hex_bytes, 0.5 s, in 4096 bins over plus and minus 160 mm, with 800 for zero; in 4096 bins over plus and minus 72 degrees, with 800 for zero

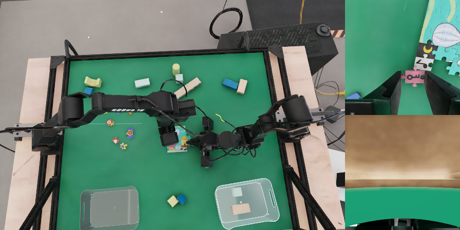R 53 961 182, -90 43 6, -7 0 -100, 0. L -42 945 248, -1 100 0, 24 0 -97, 23. Camera 971, -1 96 29, 100 1 0

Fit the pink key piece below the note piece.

8067FE804800800800FFF82D91E8318017F98E9C5F
